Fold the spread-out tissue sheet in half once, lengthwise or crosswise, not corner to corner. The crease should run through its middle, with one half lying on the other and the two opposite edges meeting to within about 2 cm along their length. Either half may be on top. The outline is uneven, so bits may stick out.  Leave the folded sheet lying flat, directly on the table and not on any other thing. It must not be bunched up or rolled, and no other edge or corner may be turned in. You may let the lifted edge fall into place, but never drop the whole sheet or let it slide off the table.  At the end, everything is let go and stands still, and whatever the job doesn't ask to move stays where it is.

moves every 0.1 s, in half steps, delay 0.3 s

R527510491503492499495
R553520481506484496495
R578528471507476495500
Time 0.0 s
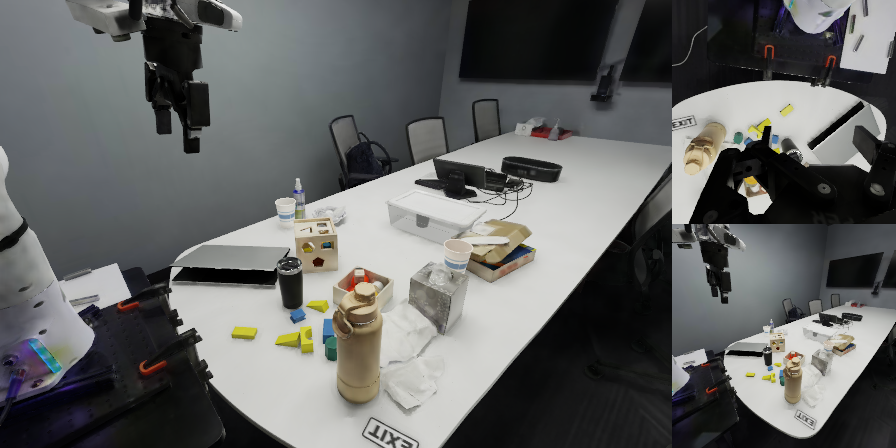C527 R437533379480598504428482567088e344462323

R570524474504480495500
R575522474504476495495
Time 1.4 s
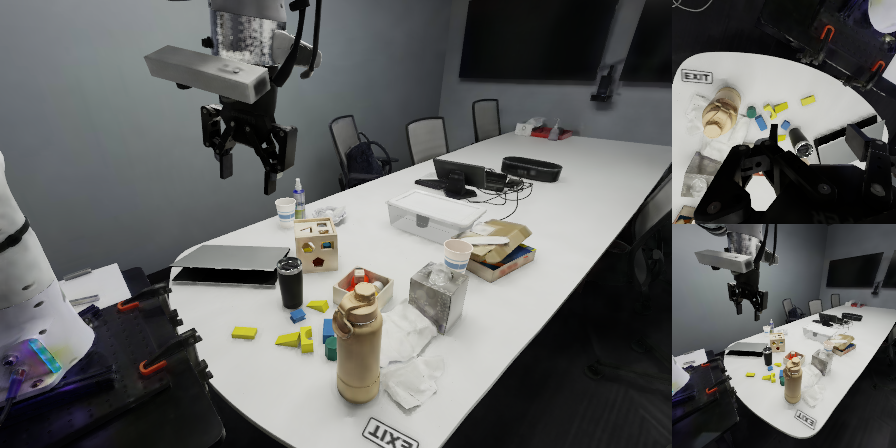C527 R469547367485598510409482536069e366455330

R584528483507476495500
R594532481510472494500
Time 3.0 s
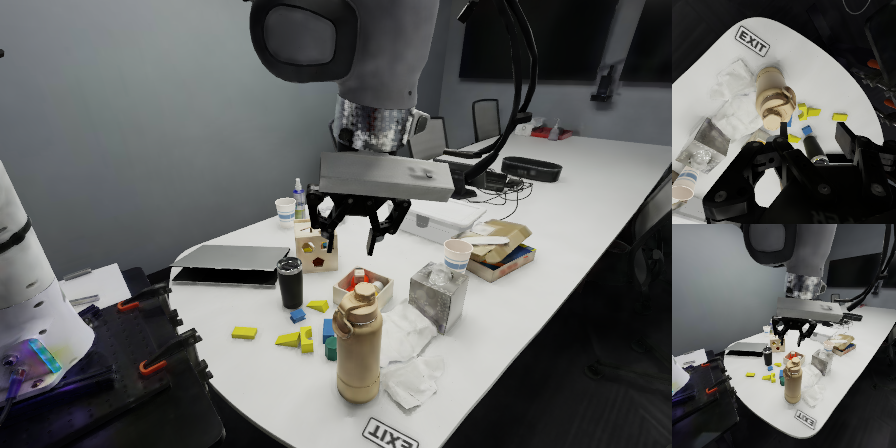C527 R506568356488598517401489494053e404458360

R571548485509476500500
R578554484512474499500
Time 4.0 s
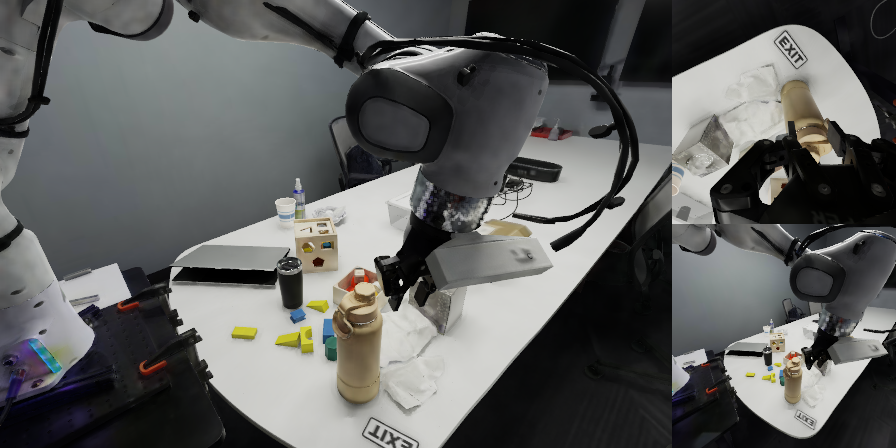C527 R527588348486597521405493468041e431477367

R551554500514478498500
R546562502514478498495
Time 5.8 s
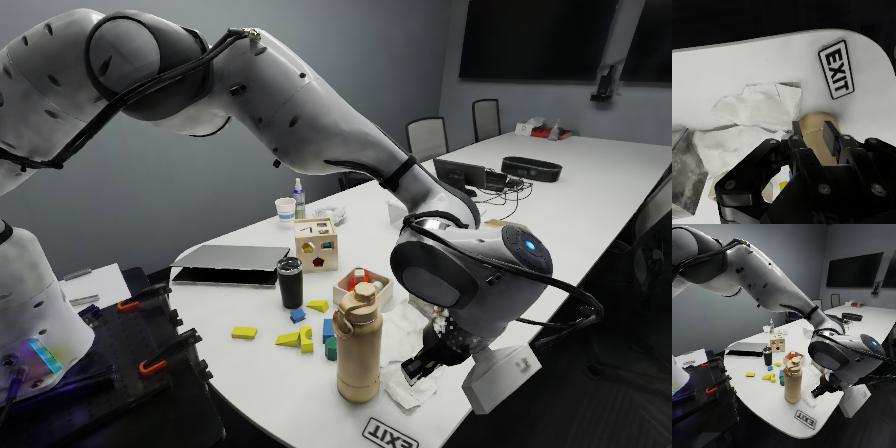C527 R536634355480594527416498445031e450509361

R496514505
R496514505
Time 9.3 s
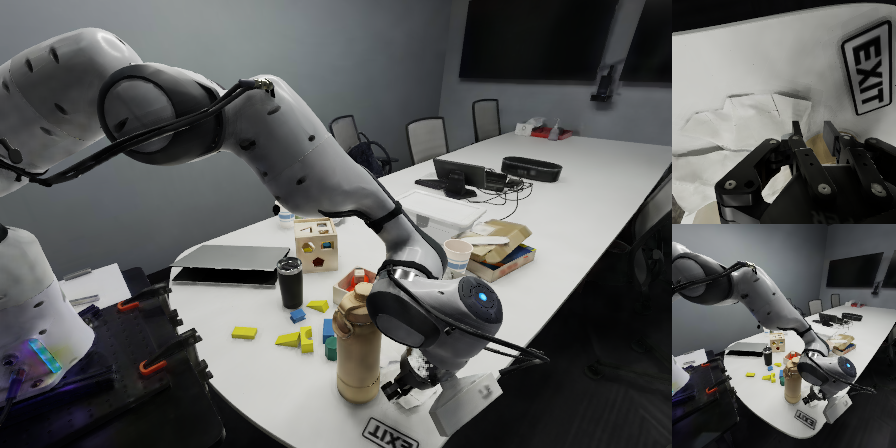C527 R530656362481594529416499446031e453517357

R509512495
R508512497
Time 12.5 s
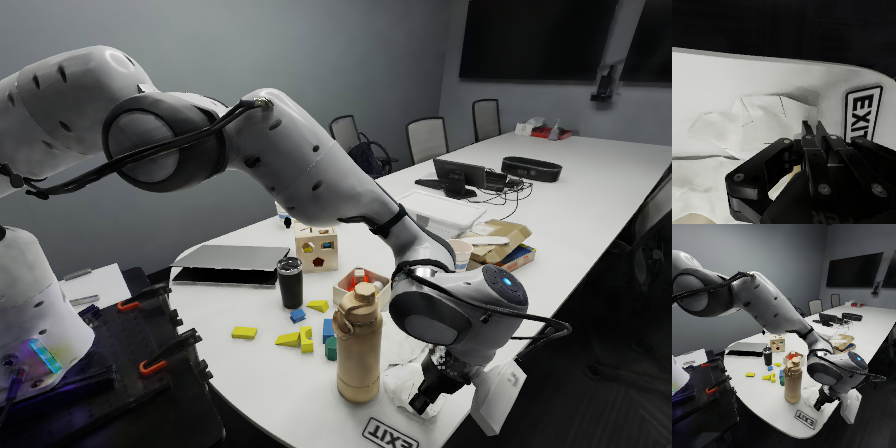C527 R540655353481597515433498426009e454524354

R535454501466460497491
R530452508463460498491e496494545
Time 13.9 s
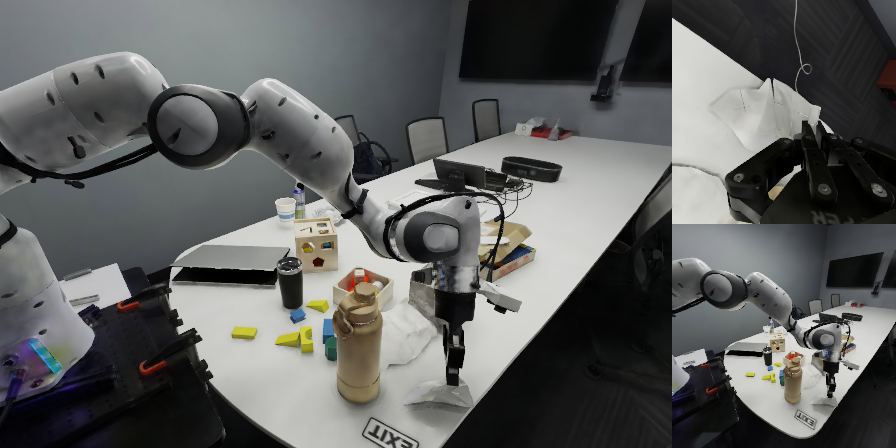C527 R554640357499588452478453414009e451525374

R497482505469482492491
R499482506468482489491
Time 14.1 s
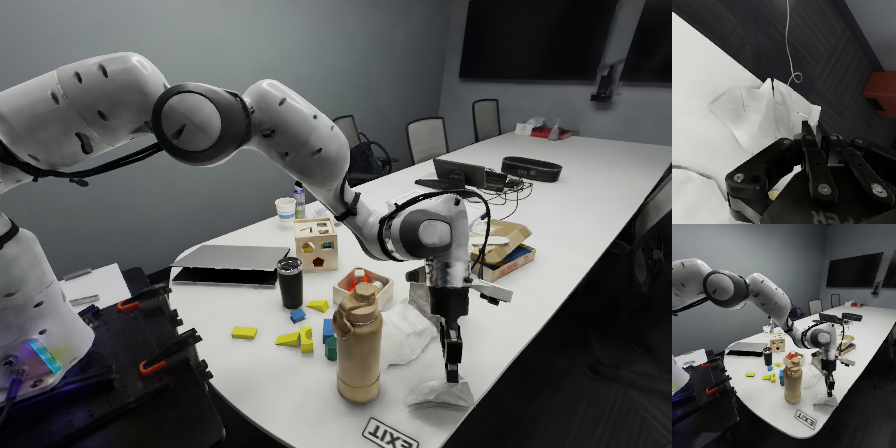C527 R555640357503585448481449416009e450524376

R499486506468480489491
R498488504469478490491
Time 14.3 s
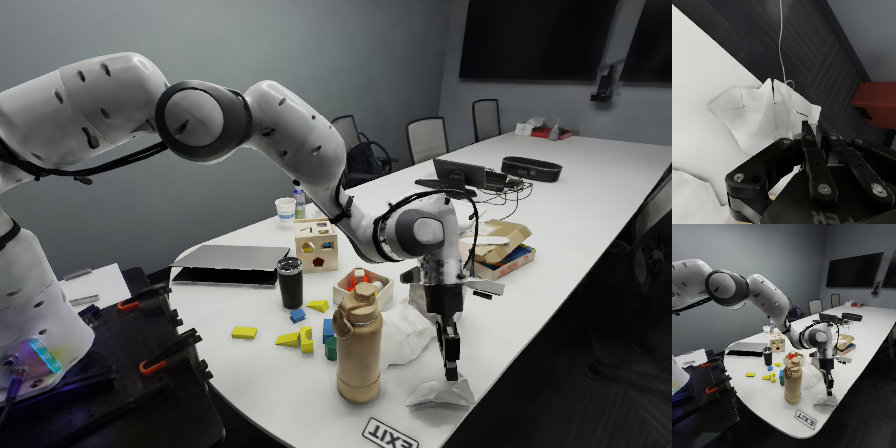C527 R555640358507581442484444419009e449524379

R498490504470478492491
R499490502472478493491
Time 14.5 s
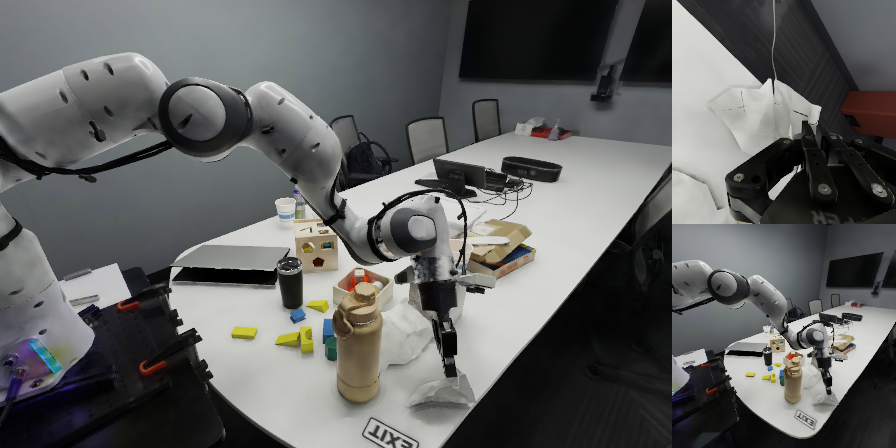C527 R554639360511577437487439422009e448524383

R499488502472478493491
R502488501472478493491
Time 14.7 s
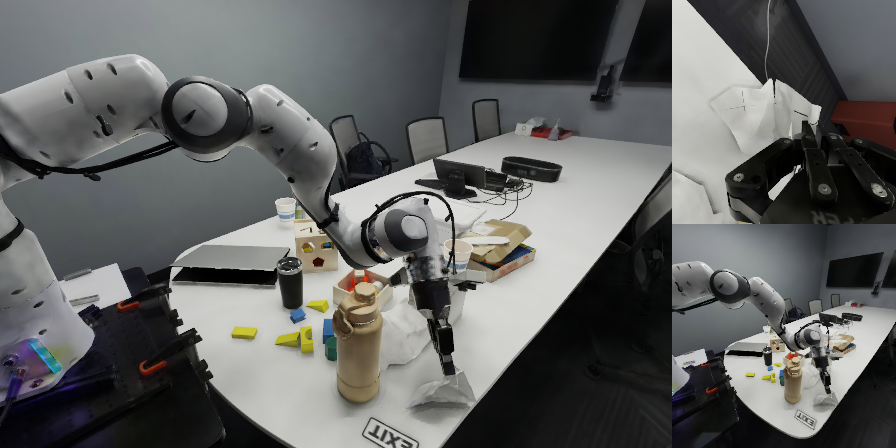C527 R554640361516573433490434426009e447525386

R501488503473478491491
R501488503473478491491
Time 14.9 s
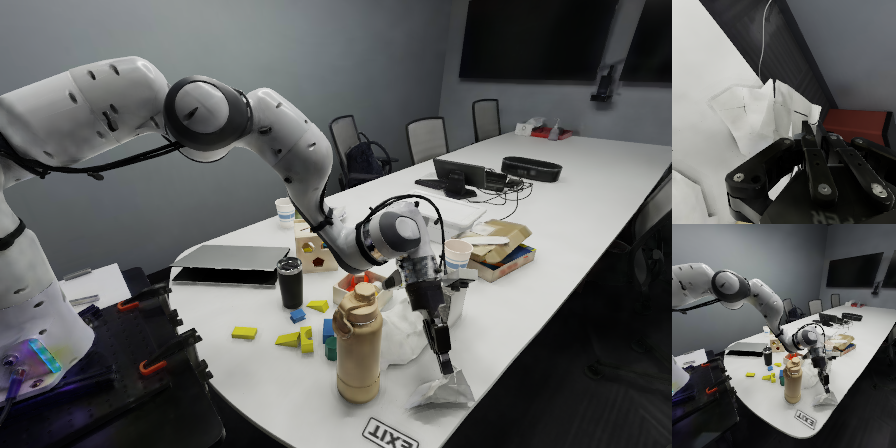C527 R554640362521568430493430429009e445525389

R501488503473478491491
R499488502474478494491
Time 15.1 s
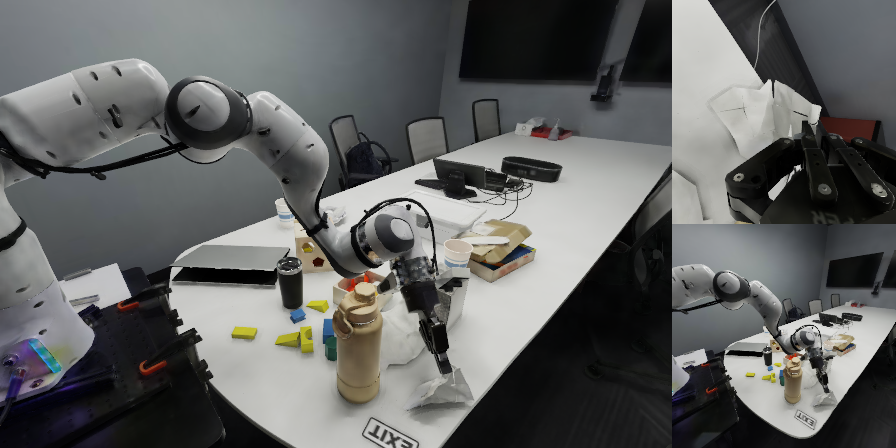C527 R553640362525564427497426433009e444526392

R497490507474478494491
R495492511474480494491
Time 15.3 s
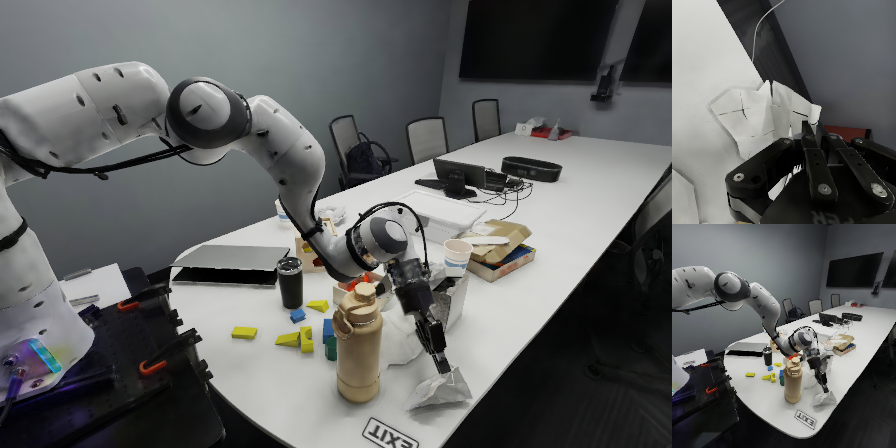C527 R553641363530560426499422437009e443527394

R494494513476480495491
R496496513476482495491
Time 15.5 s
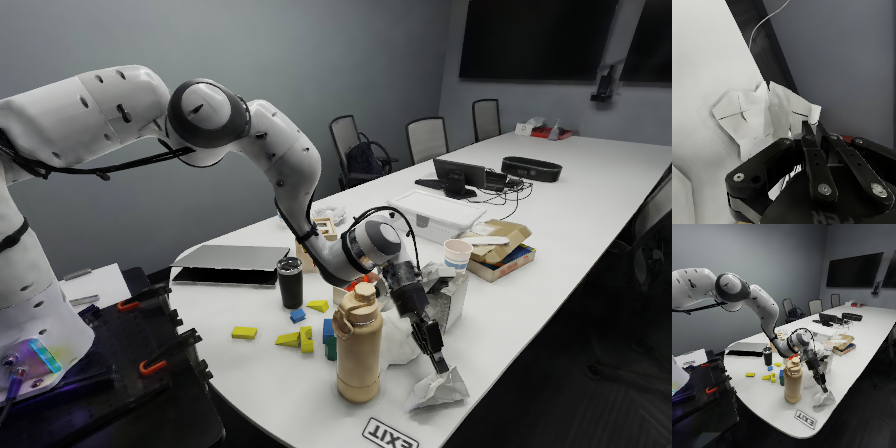C527 R552642364535554424503418443009e441529397

R497494512478482496491
R499494511478484496491
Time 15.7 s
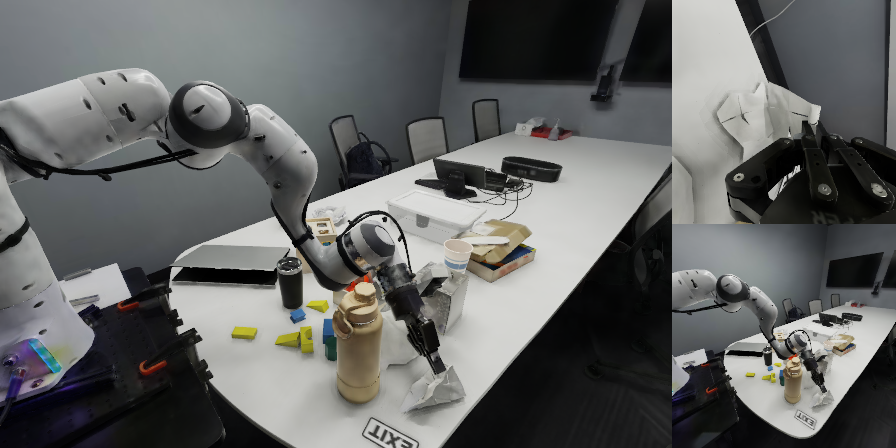C527 R551643364538551423505416446009e440530399

R497496512479486497491
R496498513481490498491
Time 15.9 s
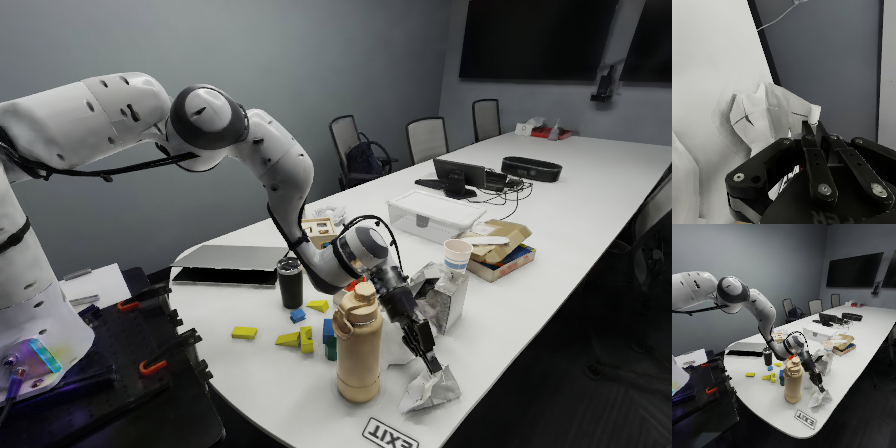C527 R550644366541548423508413450009e438531401

R499492511486494498491
R502488510486496498491
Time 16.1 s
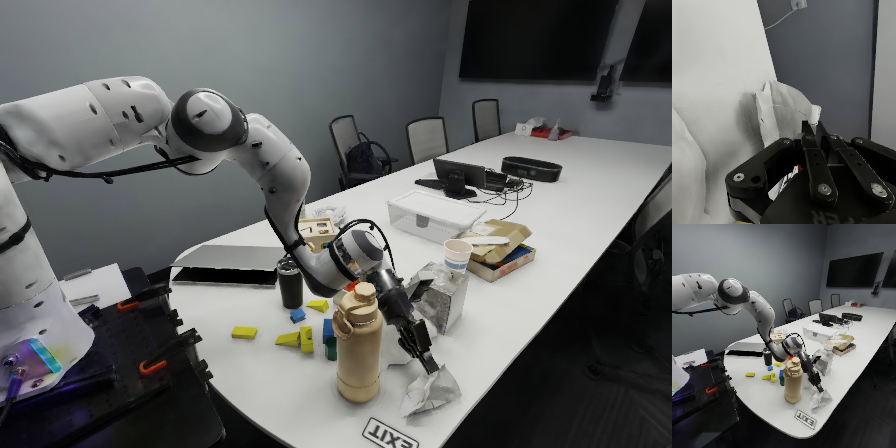C527 R549646367544545422510412454009e437533403

R505484509487496496491
R506484510486496498491
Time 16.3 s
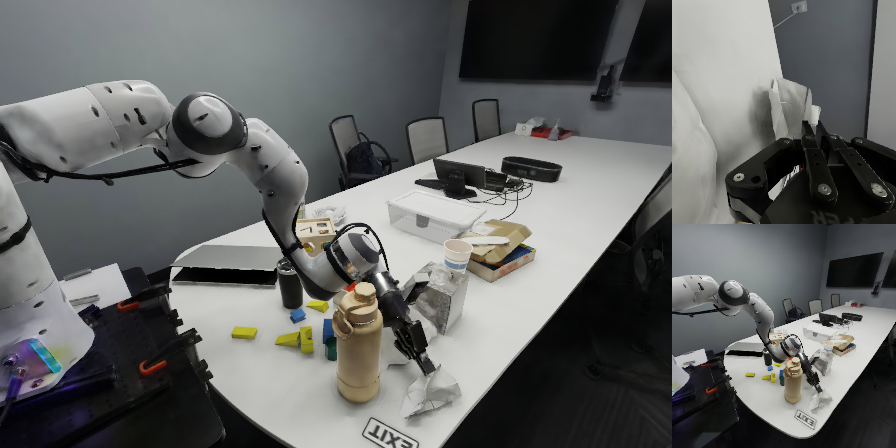C527 R547648368545544422512411457009e436535404

R507482508487498496491
R509484509487498496491
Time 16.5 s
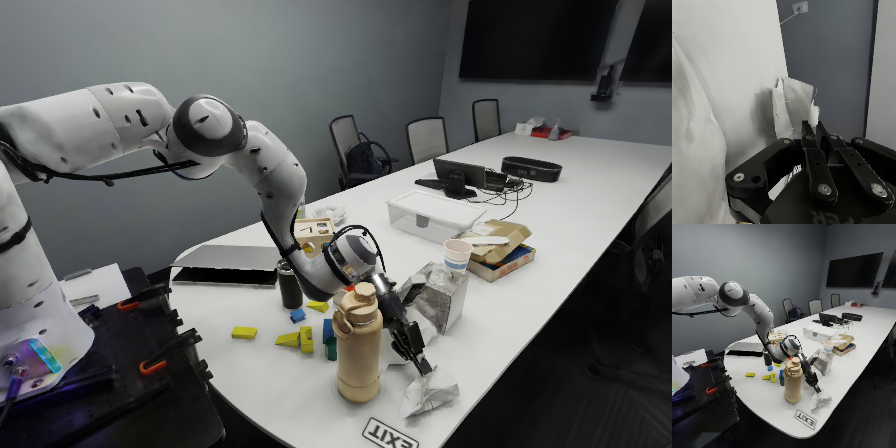C527 R546649369546543422513410458009e435536405

R508486511486498498491e500514500
R508488511487496498491e501512498
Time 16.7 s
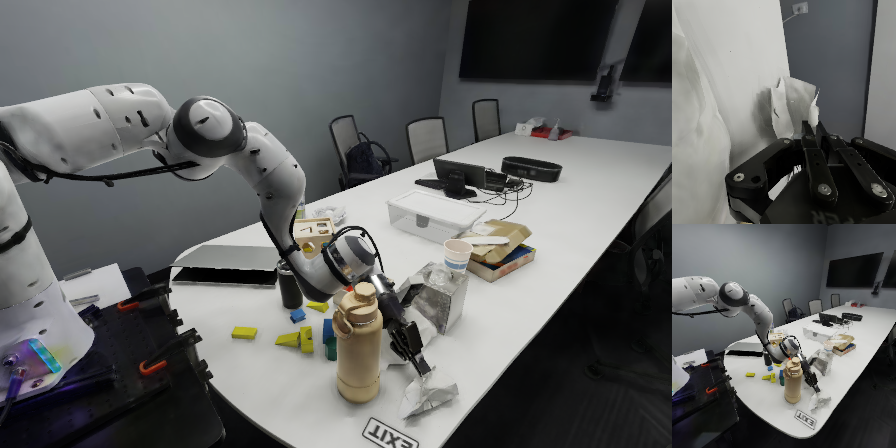C527 R546650369546542422513410459009e435536405

R506490510490498497491
R507492508495500497491
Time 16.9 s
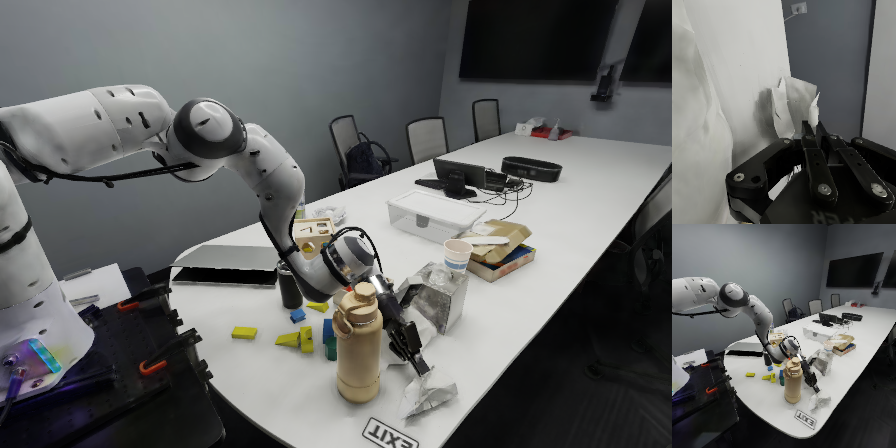C527 R546650369546541421513409460009e435537406

R506494505
R506494505
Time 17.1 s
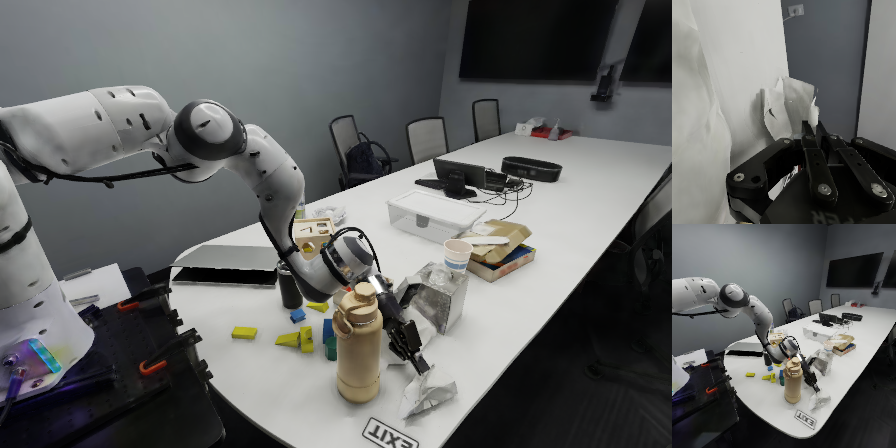C527 R546649370547539421514408463009e435537406

R506494505
R506494505
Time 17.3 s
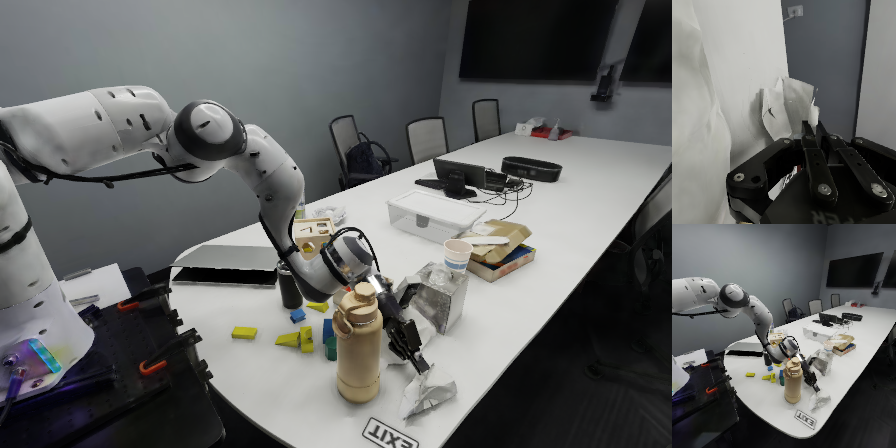C527 R546649370547539421514408464009e434537406

R506494505
R506494505
R507496503
R505498503
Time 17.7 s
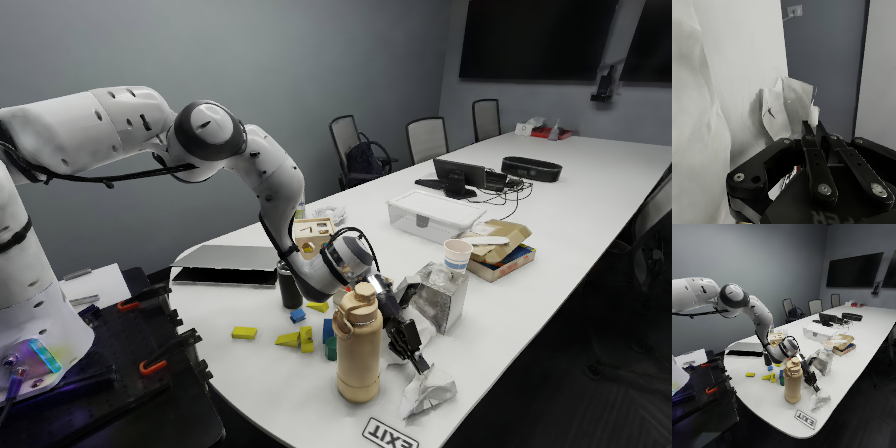C527 R546649370547538421514408464009e434538406

R504498500
R503498499
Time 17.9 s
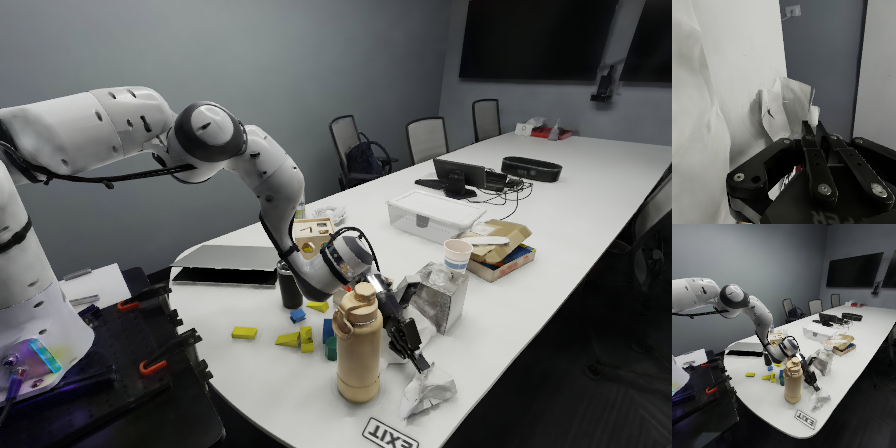C527 R546649371547537420513407465009e435538406

R503498499
hold
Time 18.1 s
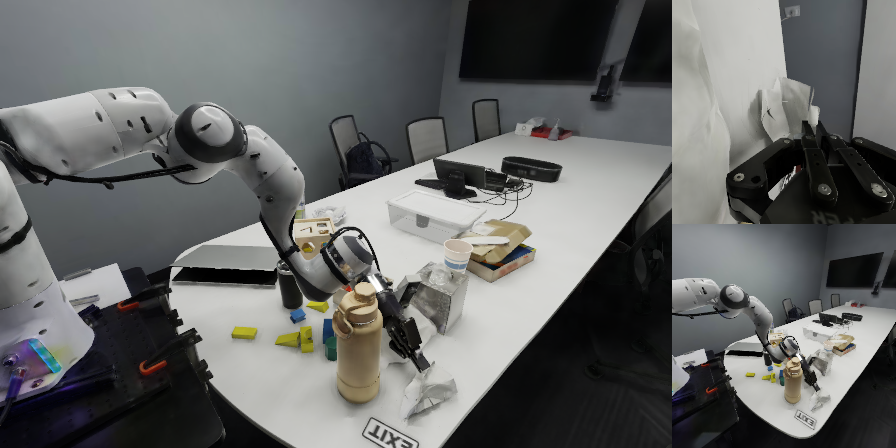C527 R546649371548537420513407465009e435538406

R503498499
R503498499
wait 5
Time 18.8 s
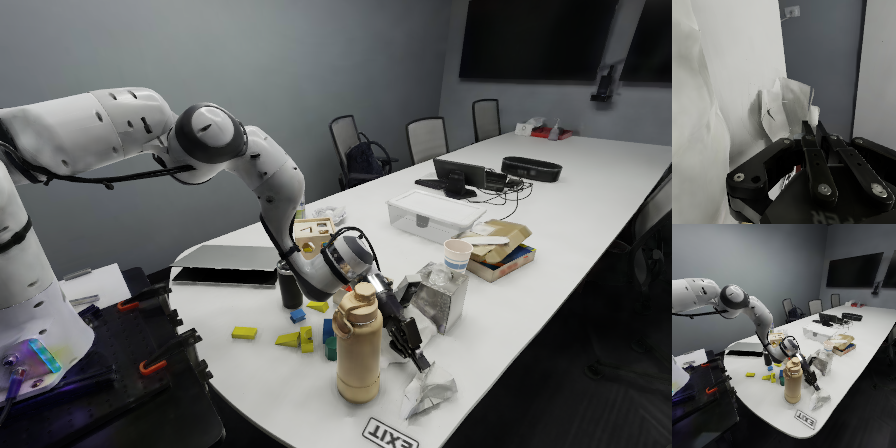C527 R546649371548537420513407465009e435538405

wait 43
R498498499500500500514
R498498499500500500513
R498498499500500500513
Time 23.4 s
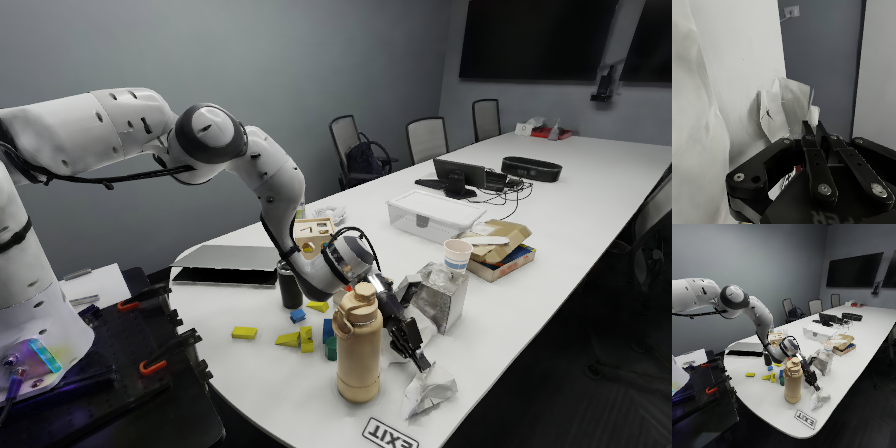C527 R547648371548537420513407465009e435539405

R498500499500500500511
R499502502
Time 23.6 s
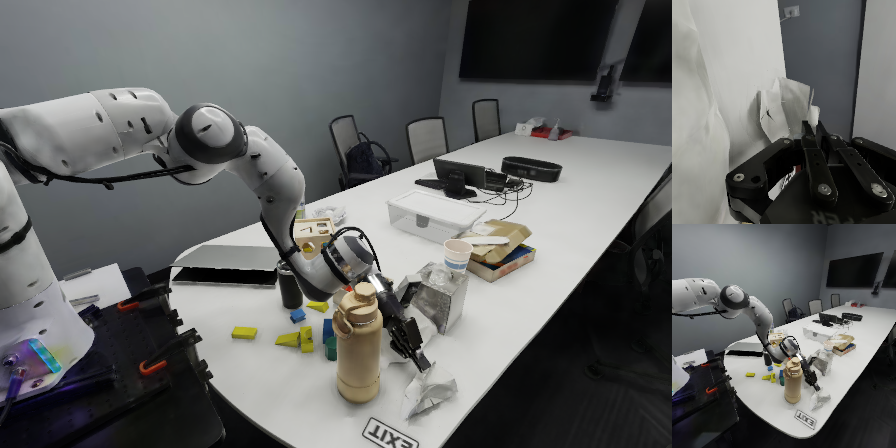C527 R547648371548537420513407465010e435539405

hold
hold
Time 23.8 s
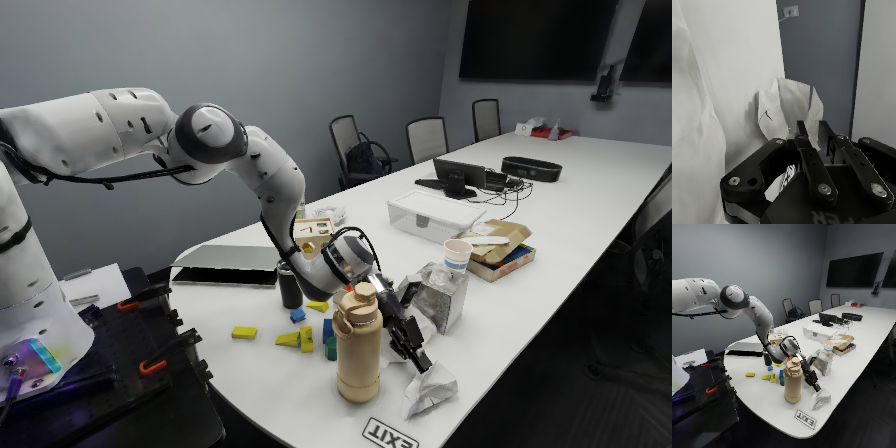C527 R547648370548536420513407465022e435539405

hold
hold
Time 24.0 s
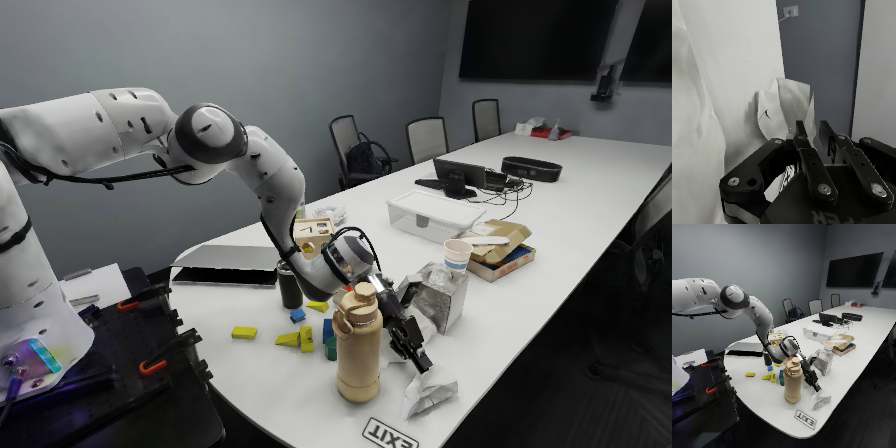C527 R547648370548536420513407465022e435539405

hold
hold
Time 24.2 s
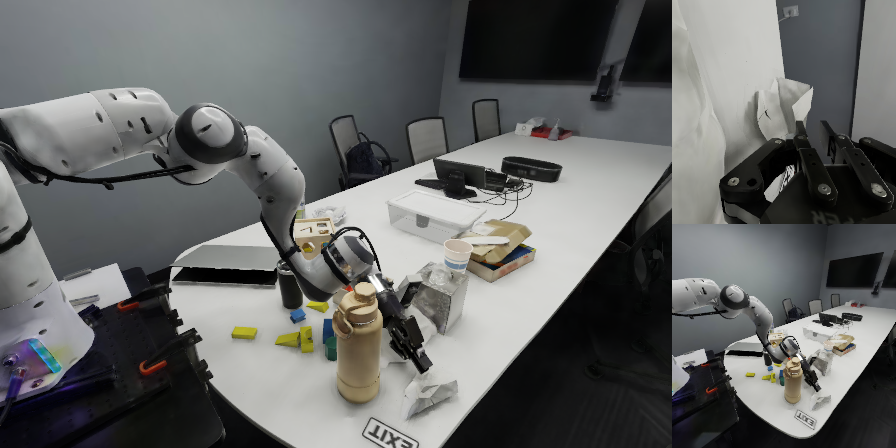C527 R547648370548536420513407465022e435539405

hold
hold
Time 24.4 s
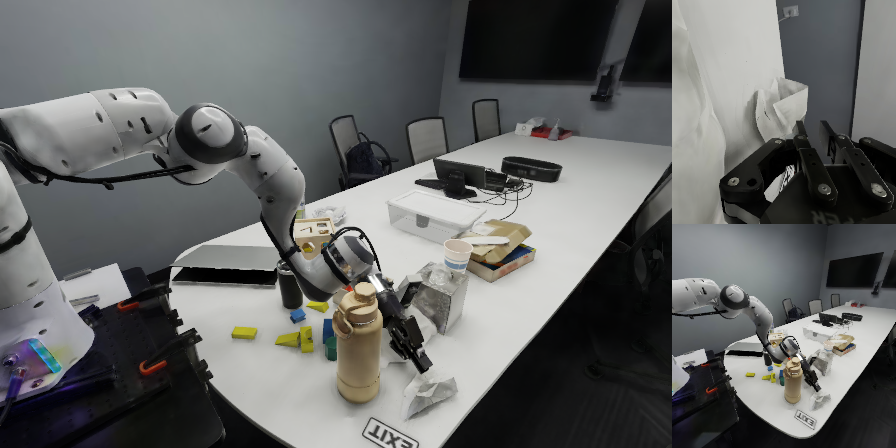C527 R547648370548536420513407465022e435539405

hold
hold
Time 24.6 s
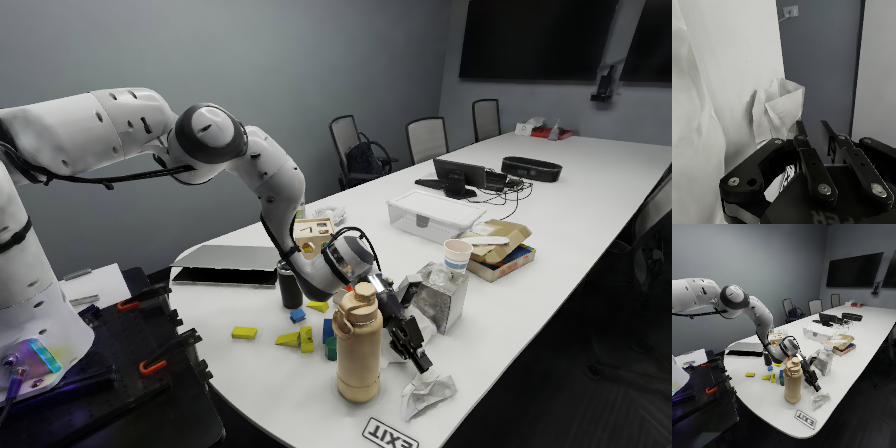C527 R547648370548536420513407465022e435539405

hold
hold
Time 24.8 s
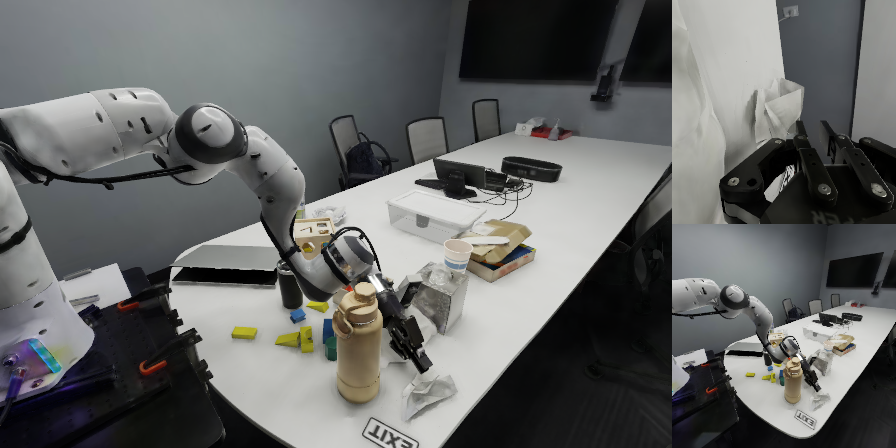C527 R547648370548536420513407465022e435539405

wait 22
R499490497506504501484
R503482495515506501485
R504476487522510500482
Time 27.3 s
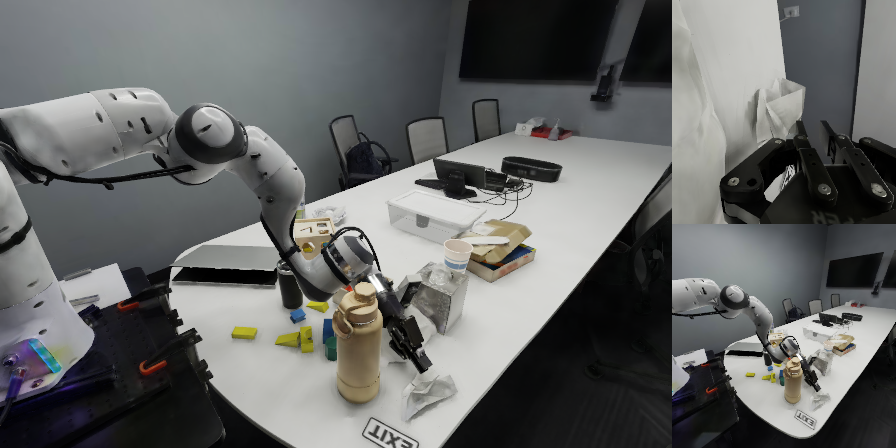C527 R547648371548537420513407465022e435539405

R507468477526514501491
R508470464528518502494
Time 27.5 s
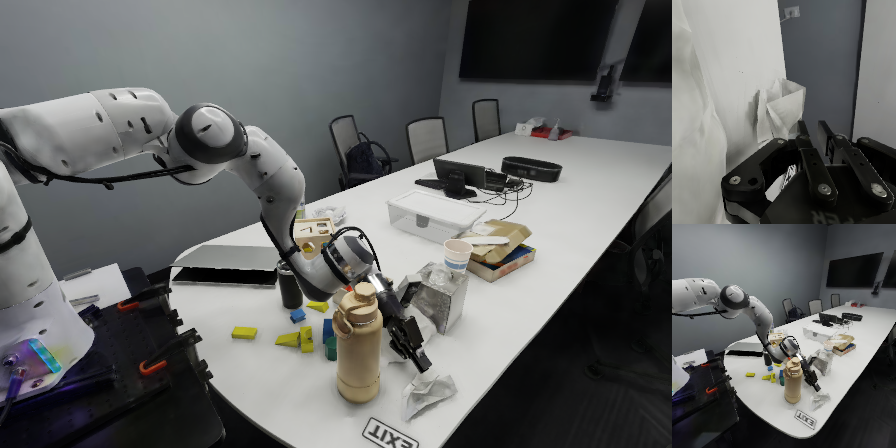C527 R547648371548538421513408464014e435538405

R509476458528518502500
R510488456530518503500
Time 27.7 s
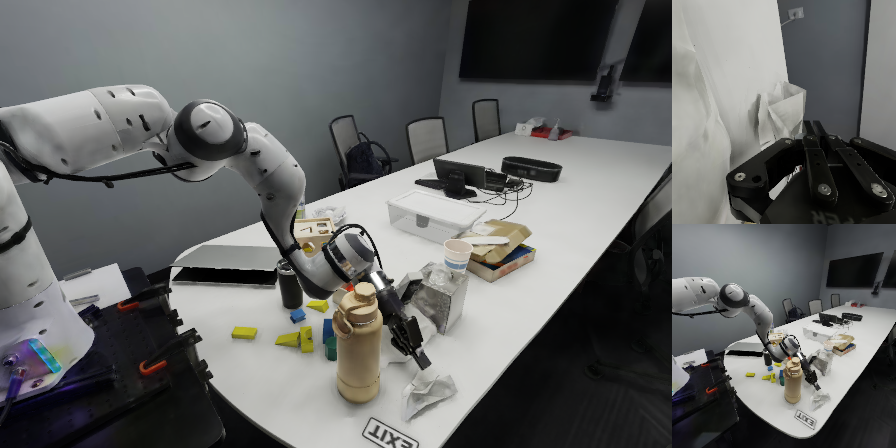C527 R548647372547542422512410458000e436535405

R510498456530516503500
R507510461527516504500
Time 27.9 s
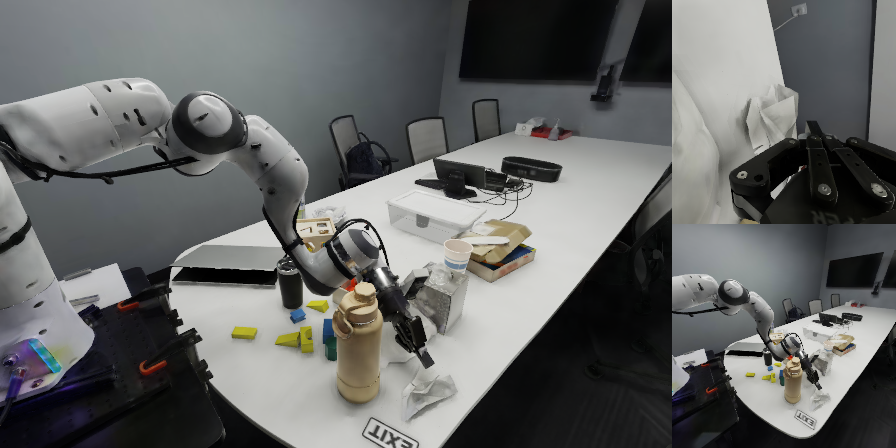C527 R549646370545546423510412454000e437533403

R505518467524514505500
R500524478515510505500
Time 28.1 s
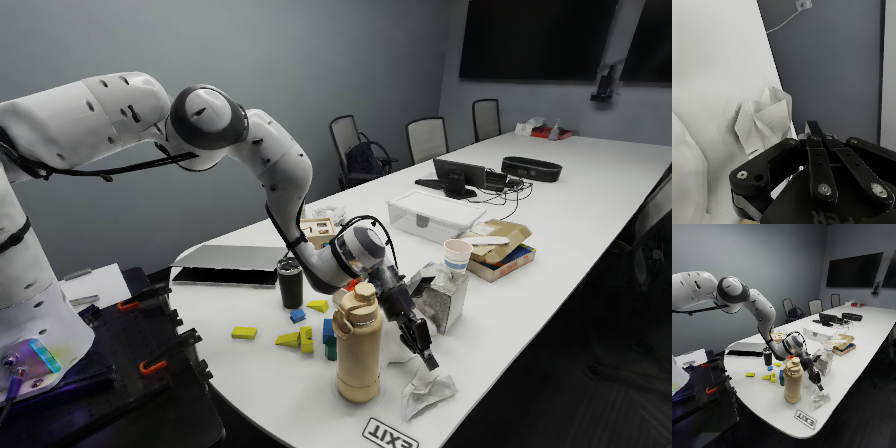C527 R550645367542552425507416446000e439530400

R500526487509506504500
R500522496505502504500
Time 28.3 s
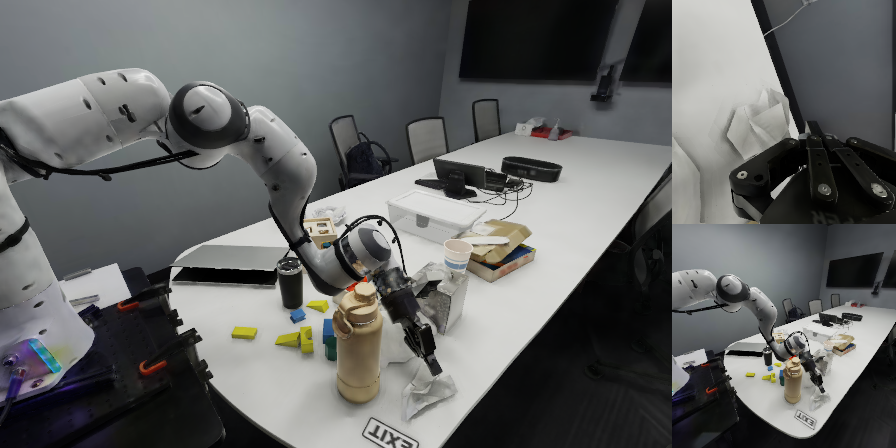C527 R551646365540555427506419442000e440529398

R503522499
R505522498
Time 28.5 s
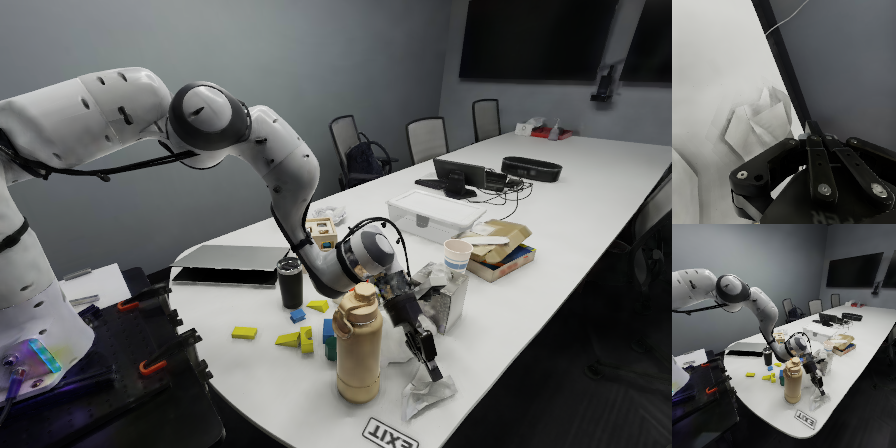C527 R551648364538558428505421438000e442529396

R506524496
R510518494
